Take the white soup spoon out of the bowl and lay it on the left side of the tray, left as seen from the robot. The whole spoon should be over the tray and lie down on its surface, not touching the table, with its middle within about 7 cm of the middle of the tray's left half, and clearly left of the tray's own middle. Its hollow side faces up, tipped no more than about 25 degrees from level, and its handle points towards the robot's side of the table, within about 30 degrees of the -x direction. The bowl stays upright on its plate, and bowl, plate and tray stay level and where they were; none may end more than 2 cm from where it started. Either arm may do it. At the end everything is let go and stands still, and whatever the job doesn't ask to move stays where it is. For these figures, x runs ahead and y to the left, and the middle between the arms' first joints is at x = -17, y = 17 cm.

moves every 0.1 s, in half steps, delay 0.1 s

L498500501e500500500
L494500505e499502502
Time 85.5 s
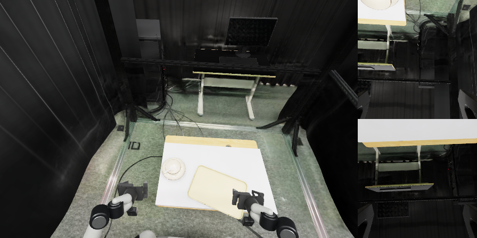C547 R576710329503563577400496506089e604722231 L447709338504561579400504502089e408723244

L485498510501498496500e501506504
L477496516502496492500e500508508
L470490523505496491500e499510512
L465490527505496489500e498512514
L459492532503496488500e499512518
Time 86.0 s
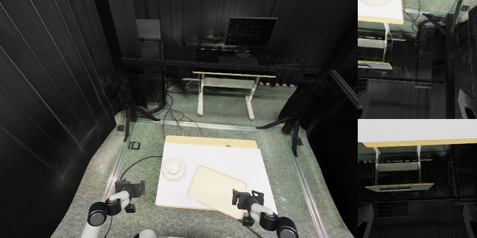C547 R576710329503563577400496506089e604722231 L443710342504561579400508500089e408724246

L454494535503494488500e498514522
L451496538504494487500e499516525
L451498540504494487500e500518527
L449504546504494487500e499518531
L452508549503496484500e501518534
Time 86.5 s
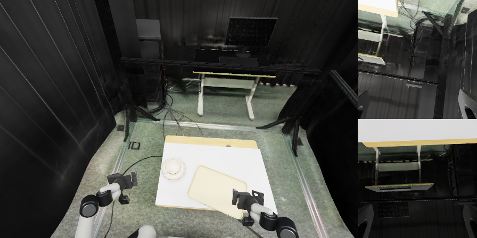C547 R576710329503563577400496506089e604722231 L431711352506559580402517494089e407728252

L456516550501496484500e501518538
L460520553500498485500e503518540
L469528556500500485500e504516545
L477532558498502485500e505516547
L489538559496504486500e506514552
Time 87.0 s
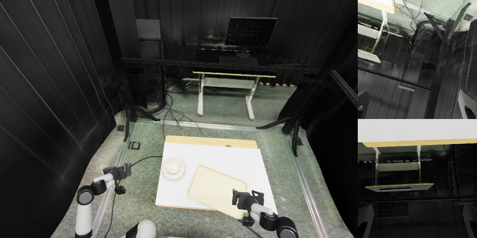C547 R576710329503563577400496506089e604722231 L421719366511560579405529491089e407732262

L498542562493506488500e506510556
L513544562493508490500e508508557
L526548562492510491500e512506560
L539548559492514493500e514502560
L551550554489518495500e515498563
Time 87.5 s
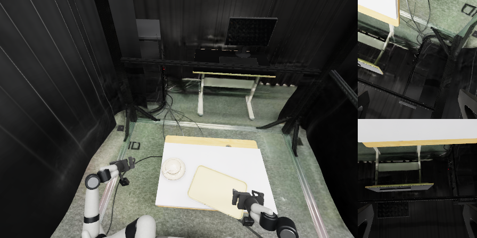C547 R576710329503563577400496506089e604722231 L424734382521566572407536494089e409734276

L562548552488520499500e517494563
L574546547487520500500e517490561
L580542540489522503500e520486560
L584542533490526507500e522484559
L586540525489526509500e523482557
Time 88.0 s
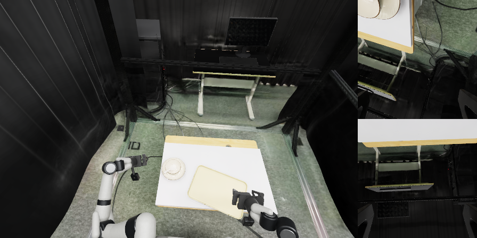C547 R576710329503563577400496506089e604722231 L441750393531576558406533506089e414732291

L587538517488526511500e524478555
L582534512489526516500e524474553
L577532506491528518500e525474549
L571526500492528519500e524472545
L564526496492526519500e524472540
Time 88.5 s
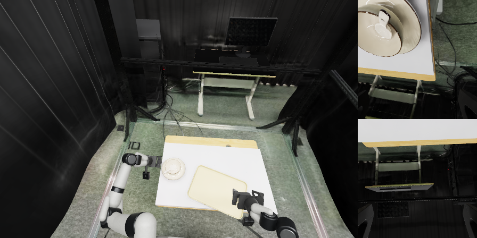C547 R576710329503563577400496506089e604722231 L461763395530586541406521525089e419727303

L554524493494524521500e525472536
L546522491494524521500e523472534
L538518490494522521500e523472530
L530514490496520520500e519474527
L526510491499518518500e517476522
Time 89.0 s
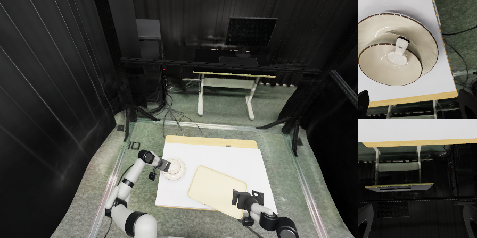C547 R576710329503563577400496506089e604722231 L473771392520593531410505544089e425720311

L519510491497516516500e515478519
L512508493497512516500e516482517
L510506495499510512500e513484512
L507504496500508508500e510488509
L505502497499504504500e507492506
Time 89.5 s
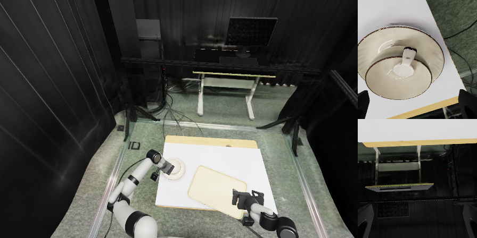C547 R576710329503563577400496506089e604722231 L476774390510595528416493554089e427716314

Le505496506
L504498501
L504500499
L504500499
L504500499
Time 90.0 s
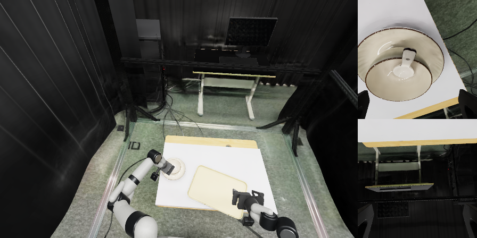C547 R576710329503563577400496506089e604722231 L476774390509596528416492554089e428715315

hold
hold
hold
hold
L501508498496504505460
L499516496493508510460
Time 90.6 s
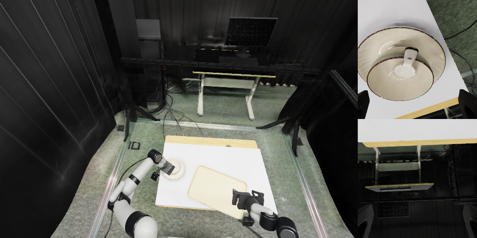C547 R576710329503563577400496506089e604722231 L476774390509596527417492555082e429714316

L502524492487514517460e528460525
L502526494486516521481e541448531
L501520504490518520500
L504516509491518518500
L505520506492514514500
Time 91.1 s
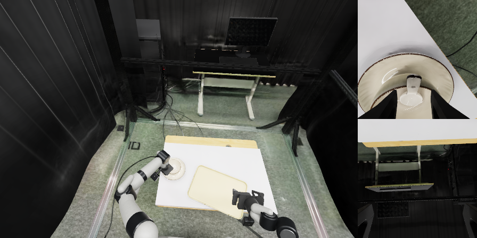C547 R576710329503563577400496506089e604722231 L475782387495599514427487567033e437707321

L509522505493508508500e549464518
L505514510
L506510508
L507508504
L501508502e512480503
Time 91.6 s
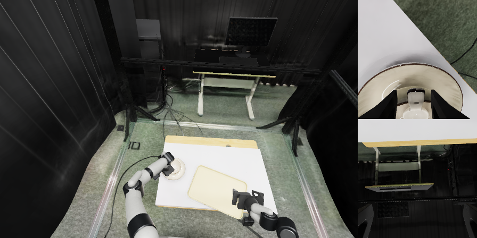C547 R576710329503563577400496506089e604722231 L475788388489599509431486571033e446702325

L502506501501500498467e510480503
L503496503502500499467
L505492510504500499482
L507496504502500499485
L503496503501500498485
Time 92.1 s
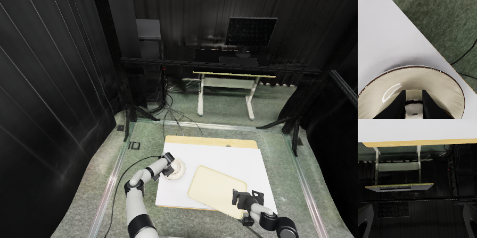C547 R576710329503563577400496506089e604722231 L475789387489599509432486571016e447700325

L502498501501500498485
L500474500506502495490
L499452496509502490490
L494426498518502482490
L493418496525502478490e420432454
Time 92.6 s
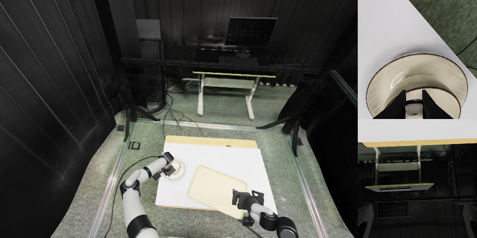C547 R576710329503563577400496506089e604722231 L479782386497599514433487573016e443697323

L489450495516500488490e453452469
L484482499
L489502501
L495504496
L495504496
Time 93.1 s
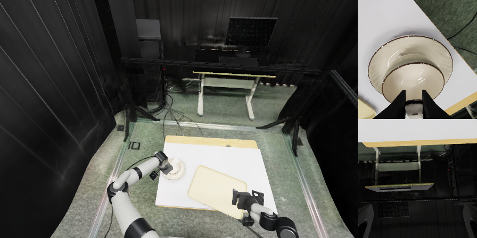C547 R576710329503563577400496506089e604722231 L477773387505597524431486571016e433689318

L495506496
L497504497
L499504498
L499504498
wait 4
L528502489501492496490
L556502479502484492490
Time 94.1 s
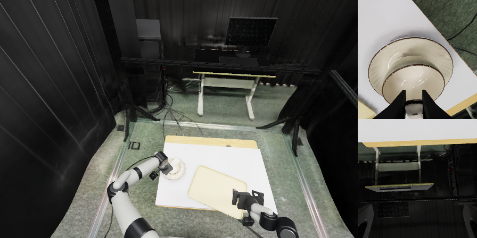C547 R576710329503563577400496506089e604722231 L477774386504597524430485570016e433689318

L561502476502488492490
L558504480504488495490
L564506479504482493490
L579508473503482488490
L558506481502490492490
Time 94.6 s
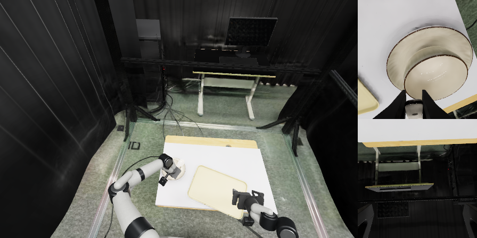C547 R576710329503563577400496506089e604722231 L491775381504596528420487558016e434691319

L552512480502490494490
L560514480504482493490
L575518470503482490490
L557512477502490492490
L551514482502488492490
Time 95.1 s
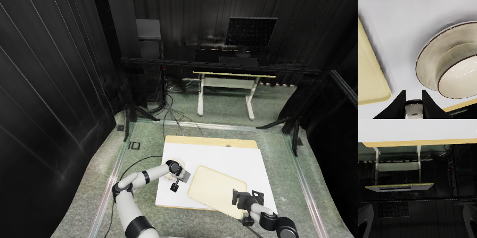C547 R576710329503563577400496506089e604722231 L506778376506595532412490547016e437695321

L560518480504482493490
L572526469502482492490
L558518471500492492490e513538504
L550518479502490492490e513540504
L556526481504482493490
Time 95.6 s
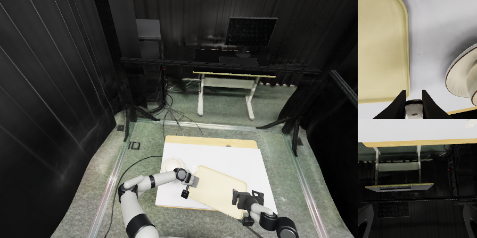C547 R576710329503563577400496506089e604722231 L519783370506594535407493536016e441703322

L564532479504480493490
L552522478500490492490
L547526482502488492490
L550534486506482493490
L555542476504484495490
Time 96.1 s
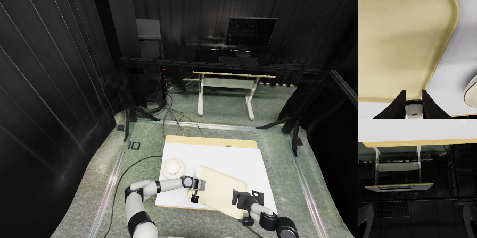C547 R576710329503563577400496506089e604722231 L531789367506592539402497521016e446712323

L547530474500490494490
L531526493501494496490
L521530498
L518530497
L521524492
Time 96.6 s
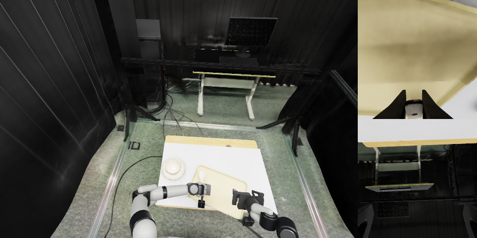C547 R576710329503563577400496506089e604722231 L538798363505591540401499514016e453721322

L518518497
L515514498
L513512498
L513510498
L511512497
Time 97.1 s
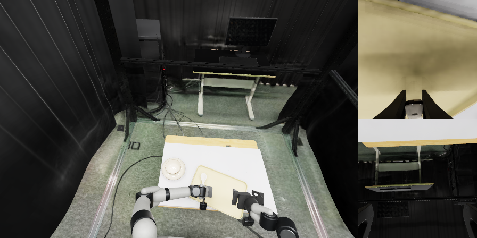C547 R576710329503563577400496506089e604722231 L541803362505592540401499514016e456724321

L511512497
L509508498
L508502500
L506498502
L506498502
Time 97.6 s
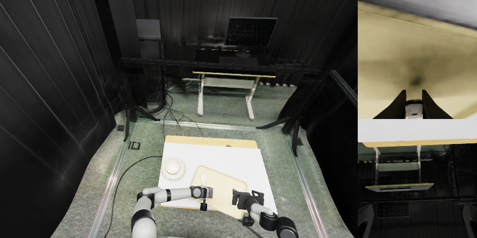C547 R576710329503563577400496506089e604722231 L542805362505592540401499514016e457725321

L506498502
L503498503
hold
hold
hold
L500500500500500500536
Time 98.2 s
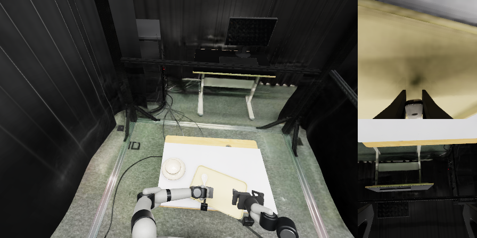C547 R576710329503563577400496506089e604722231 L543804362506591540401500514016e458725321

L500500500500500500536
L500492500500500500529
L501484498500500500508
L498458487
L495432480
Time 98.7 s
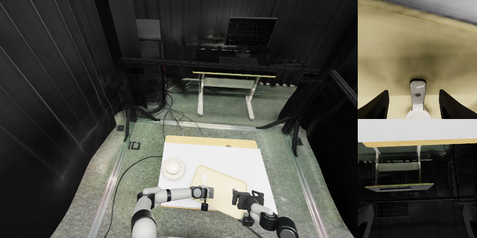C547 R576710329503563577400496506089e604722231 L544802360507591540401501515050e457725321

L490414476
L487410473
L490444485
L492482498
L488502505
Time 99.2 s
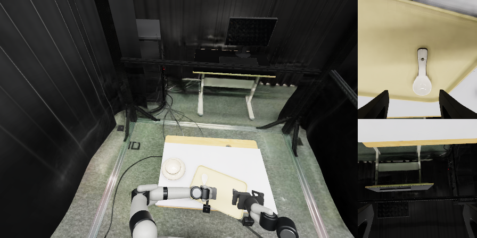C547 R576710329503563577400496506089e604722231 L544785354508591540401501516050e452718323

L491502502
L493500502
L493500502
hold
hold
